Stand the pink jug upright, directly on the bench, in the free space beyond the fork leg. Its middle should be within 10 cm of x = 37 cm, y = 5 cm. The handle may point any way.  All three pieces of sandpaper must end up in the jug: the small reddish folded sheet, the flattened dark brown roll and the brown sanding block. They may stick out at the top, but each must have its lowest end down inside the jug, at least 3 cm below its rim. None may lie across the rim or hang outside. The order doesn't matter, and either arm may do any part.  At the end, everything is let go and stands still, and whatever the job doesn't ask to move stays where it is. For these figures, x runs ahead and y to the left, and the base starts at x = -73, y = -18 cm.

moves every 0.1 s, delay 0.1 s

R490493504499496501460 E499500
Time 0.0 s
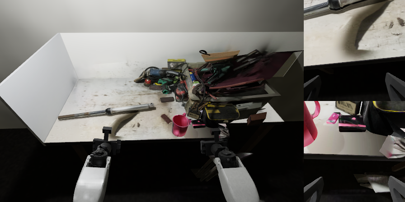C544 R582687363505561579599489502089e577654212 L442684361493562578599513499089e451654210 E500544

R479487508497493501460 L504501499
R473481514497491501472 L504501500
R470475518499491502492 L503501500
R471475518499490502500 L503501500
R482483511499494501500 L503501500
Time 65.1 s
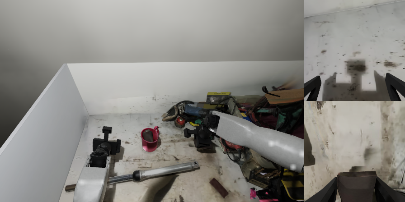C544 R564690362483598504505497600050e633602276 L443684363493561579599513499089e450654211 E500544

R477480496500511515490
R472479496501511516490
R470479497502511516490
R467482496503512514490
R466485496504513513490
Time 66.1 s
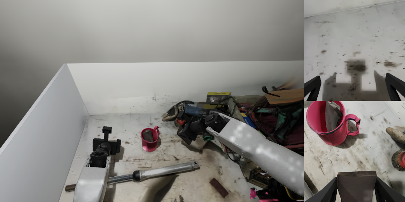C544 R538666366449578536550493586050e633617261 L443684363493561579599513499089e450654211 E500544

R458486494505512513490
R457486494505512514490
R457484495506513514490
R460486495505511512490
R463488494504509511490
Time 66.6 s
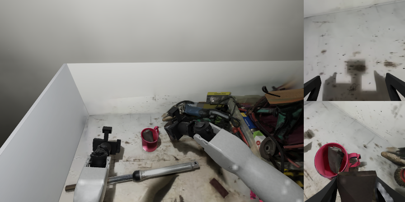C544 R520656367447559561573496569050e619633251 L443684363493561579599513499089e450654211 E500544

R477494495502504507490e484512495
R490498498500501503490e497503500
hold
R504498504
R502499502
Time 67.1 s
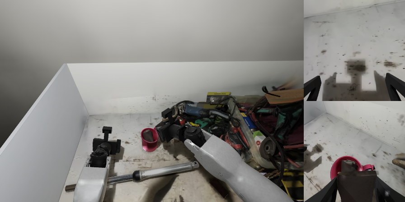C544 R511653365445553564576501565050e611639248 L443684363493561579599513499089e450654211 E500544

hold
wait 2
R490502505502503501490
R481502511503506502490
R468502514503507503490
R459501513503507504490
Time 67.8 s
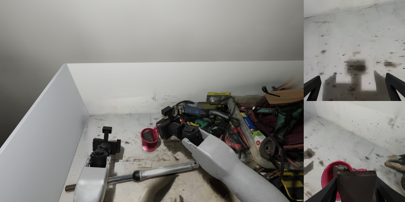C544 R510653370450551570581498559050e606640249 L443684363493561579599513499089e450654211 E500544

R460503514503508504490
R464504515503508504490
R475513510502505503490
R485520505501502502490
R495530500
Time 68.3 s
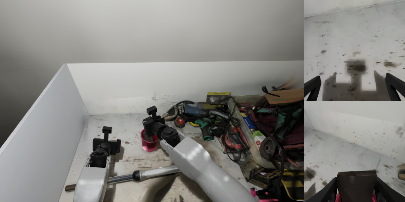C544 R494656375456545578587500549050e588645251 L443684363493561579599513499089e450654211 E500544

R502536498
R503538496
R502541493
R501538493
R502532495
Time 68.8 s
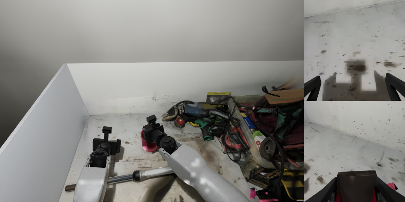C544 R494672375456544578587500549050e587646248 L443684363493561579599513499089e450654211 E500544

R500518498
R499511499
R499510499
R498507499500500500514
R498505498500500500510
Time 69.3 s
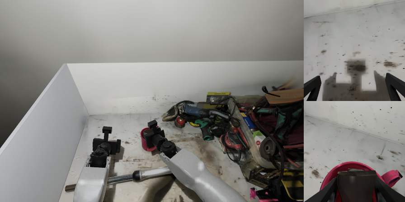C544 R496680375457544579588500548051e587647247 L443684363493561579599513499089e450654211 E500544

R498503498500500500507
R498503498
R497503498
R497503498
R497496498
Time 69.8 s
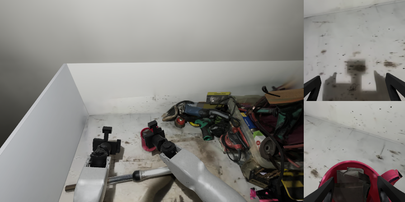C544 R496680375457544579588500548059e587647247 L443684363493561579599513499089e450654211 E500544

R497489498
R498483498
R498479499
R500486500
R501496500
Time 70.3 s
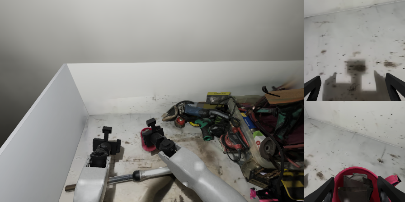C544 R494673373457544578587499549059e587647247 L443684363493561579599513499089e450654211 E500544

hold
R501503500
R500503500
R500502500
R500502500
R500502500
R500502500
R500502500
R500502500
R500502499
hold
R509503494498500499509
R519504488496499498509
R529505482494499496506
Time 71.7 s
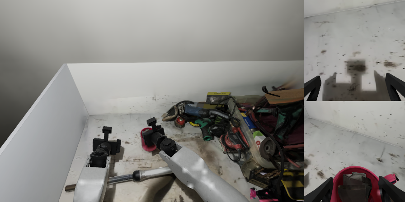C544 R496673372457546577587500549064e589647246 L443684363493561579599513499089e450654211 E500544

R534508480493499495500
R532507480493499495500
R530507479493499496500
R530506478493499496500
R531506477493499496500
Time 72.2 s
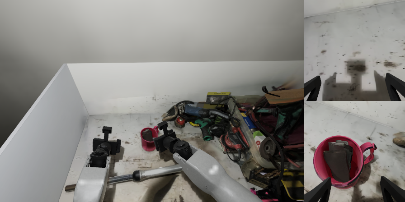C544 R512675363460559570587499550067e601645241 L443684363493561579599513499089e450654211 E500544

R520505486496499497500
R519505486496499497500
R524505482494499496500
R529505477493499496500
R522506486496500497500e525490497
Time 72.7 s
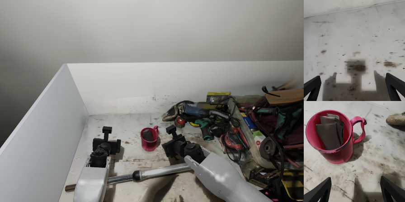C544 R522677356463567564586499551067e610643236 L443684363493561579599513499089e450654211 E500544

R522506487496499497500e527488500
R525505483494498496500
R533501483494499495500
R522502489497500497500
R520507485495499497500e526484501
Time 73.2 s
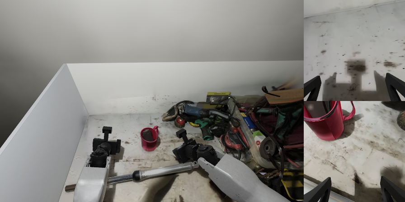C544 R537678348468576557586498552067e623637233 L443684363493561579599513499089e450654211 E500544

R522509479493499496500e531479503
R532507478492498494500
R529499496498500495500
R523502494496500496500
R521509483492499495500e523479507
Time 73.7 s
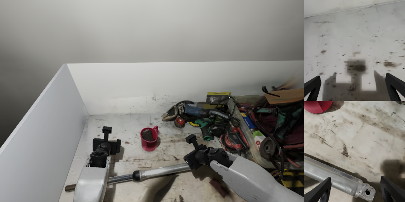C544 R549682340473584548585497552067e635628232 L443684363493561579599513499089e450654211 E500544

R526512478490498494500e528474509
R536512483489498492500
R539508493491500490500
R526507494492500493500
R524512490490498493500e520465529
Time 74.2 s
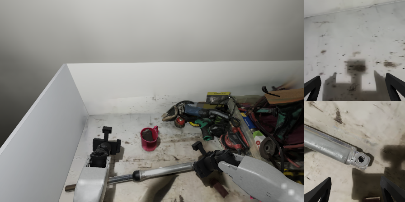C544 R561689329481594530584499555067e645618237 L443684363493561579599513499089e450654211 E500544

R529512493489498491500
R525508498492499492500e515463534
R528510495490499491500e513461536
R530512493489500491500e511459537
R530512493489500491500e509461537
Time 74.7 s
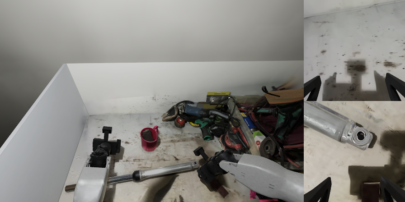C544 R566694323488598516582501557067e650606247 L443684363493561579599513499089e450654211 E500544

R529511495490500492500e507463535
R525507499493500493500e505467530
R523505500494500494500e504473525
R520504502495500495500e502479520
R516502503496500496500e501485515
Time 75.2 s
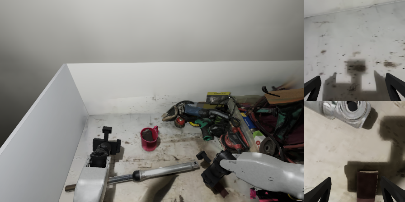C544 R573699318496600504581501558067e652597256 L443684363493561579599513499089e450654211 E500544

R510500505498500497500
R504499505499500498500
R503503499498500498500
R504504499498499499500
R500501502
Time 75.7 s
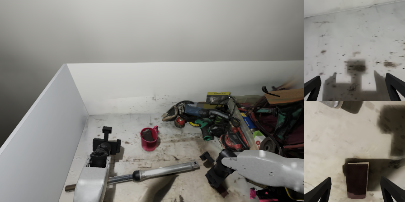C544 R579700317501600499582500558067e653591260 L443684363493561579599513499089e450654211 E500544

R498500503
R498501502
R498501501
R498501501
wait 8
R502511500
R504520499
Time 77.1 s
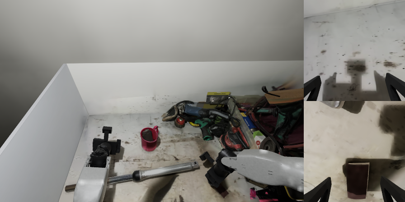C544 R579700318501600498581501558067e652591261 L443684363493561579599513499089e450654211 E500544

R503517498
R501513495
R500512496e497511496
R498510498e497512496
R500510495
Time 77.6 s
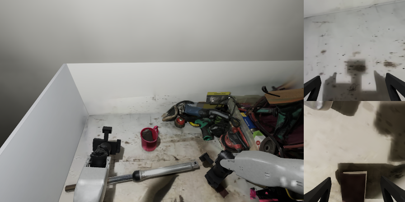C544 R580705319501600500581500558067e651593262 L443684363493561579599513499089e450654211 E500544

R500508494
R501507497
R501507498
R500507497
R500507497
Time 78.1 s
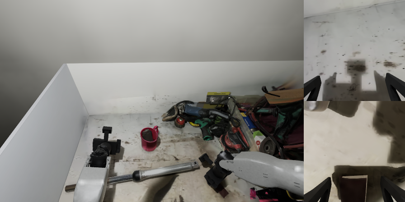C544 R580707319501600499581500558067e650595261 L443684363493561579599513499089e450654211 E500544

R500507497
R500505497499500500492
R500504497499500500492
R500503498499500500485
R501503498499500500485
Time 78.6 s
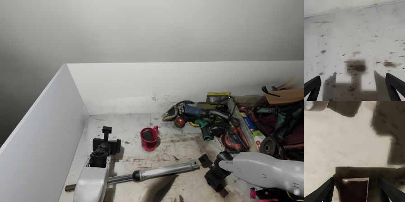C544 R580708319501600499581500558057e650595261 L443684363493561579599513499089e450654211 E500544

R501503497500500500485
R501503498500500500485
R501503498499501500485
R501503498499501500485
R501503498500500500492
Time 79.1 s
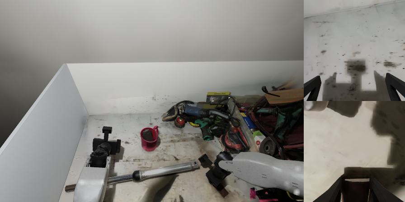C544 R580708319501600499581500558037e650595261 L443684363493561579599513499089e450654211 E500544

R501503498500500499492
R501493497499500500492
R501483498
R500487497
R504494502
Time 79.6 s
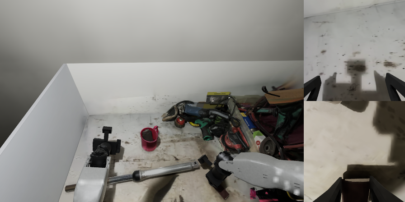C544 R579706317500600497581501559037e650595261 L443684363493561579599513499089e450654211 E500544

R504500501
R502502500
R502502499
R501502499
R501502499
R501502499
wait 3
R498490502502501501490
R495478504504501502490
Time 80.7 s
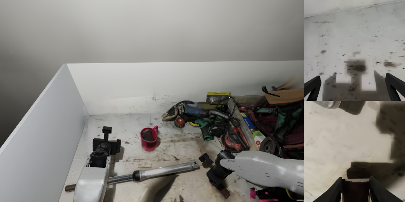C544 R579704318501600498581500558037e651593261 L443684363493561579599513499089e450654211 E500544

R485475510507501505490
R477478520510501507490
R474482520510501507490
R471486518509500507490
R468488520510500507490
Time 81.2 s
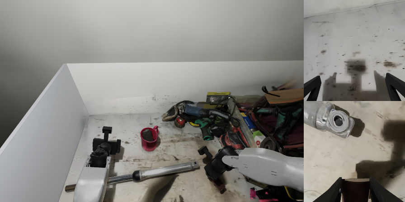C544 R572694324492599511583500556037e653591259 L443684363493561579599513499089e450654211 E500544

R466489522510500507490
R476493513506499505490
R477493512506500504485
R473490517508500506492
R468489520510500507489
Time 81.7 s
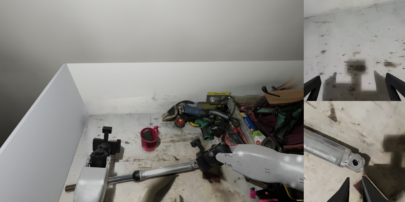C544 R560688334484595526583499555014e651593262 L443684363493561579599513499089e450654211 E500544

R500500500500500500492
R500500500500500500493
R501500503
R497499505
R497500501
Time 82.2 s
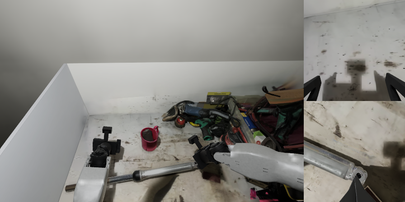C544 R556686337480593531583499555000e650594263 L443684363493561579599513499089e450654211 E500544

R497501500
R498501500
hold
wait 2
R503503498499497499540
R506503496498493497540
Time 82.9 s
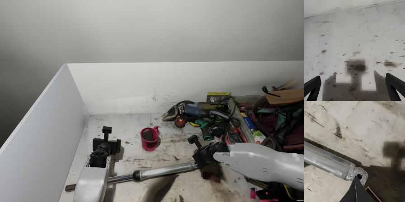C544 R556686337480593531583499556005e650593263 L443684363493561579599513499089e450654211 E500544

R511504493496489495540
R514504493496487494537
R517502496497486494524
R519502495496485493510
R519503494496485493500e504494500
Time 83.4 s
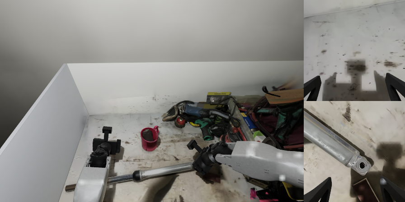C544 R560688331482596520568498574067e650590265 L443684363493561579599513499089e450654211 E500544

R517502496496485493500e503496500
R516507494496485493500
R517513489495485493500
R512513495496487494500
R506510503498490496500e495508503
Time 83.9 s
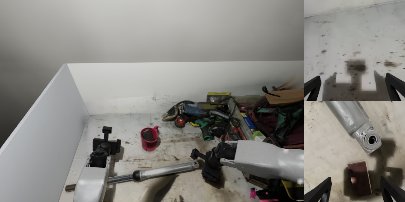C544 R569693325490599506544499590067e651586267 L443684363493561579599513499089e450654211 E500544

R501508506499492497500e495514499
R503512497498494498500
R506518487496495497500
R503513492497496498500
R502508501499496498500e497514495
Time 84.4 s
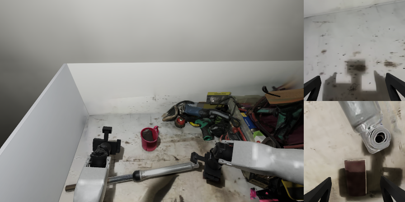C544 R571697325495600502533500595067e649588268 L443684363493561579599513499089e450654211 E500544

R500505504499496499500e497516493
R503510498499496499500
R504515487497497498500
R502509491
Re499507497
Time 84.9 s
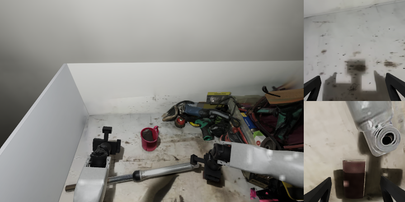C544 R572700325497600501526500597067e648592267 L443684363493561579599513499089e450654211 E500544

R499499503e500506497
hold
R502505494
R502504496
R501502499
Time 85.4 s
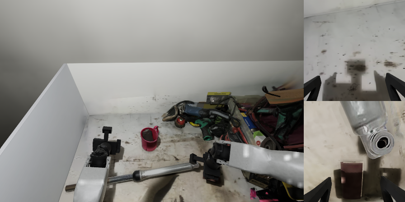C544 R571699326497600502526498597067e648593266 L443684363493561579599513499089e450654211 E500544

R501502499
R501502499
R501502499
R501502499
R501502499
hold
R500511496499501500492
R500520493499502500492
R499518494499501500492
R497513495e497515493
R497510500e497514493
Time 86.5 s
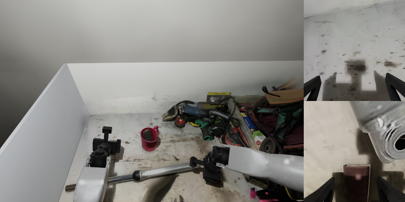C544 R572705324497600500528501596057e647596266 L443684363493561579599513499089e450654211 E500544

R499509501
R500511494
R499507498
R499505500
R498504501
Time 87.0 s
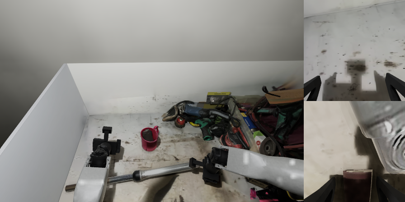C544 R572707324497600500528501596056e646599264 L443684363493561579599513499089e450654211 E500544

R498505501e498508496
R498505501e498509495
R499506498
R499505497500500500492
R499503499500500500492
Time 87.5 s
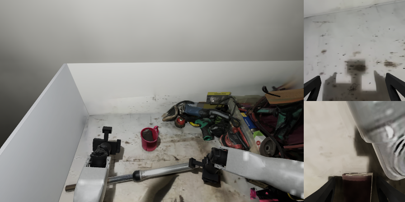C544 R572708324497600500528501596054e645601263 L443684363493561579599513499089e450654211 E500544

R499502500500499500485
R499502501501499500485
R499501503501499500485
R499501504502499500485
R499501504502500500492
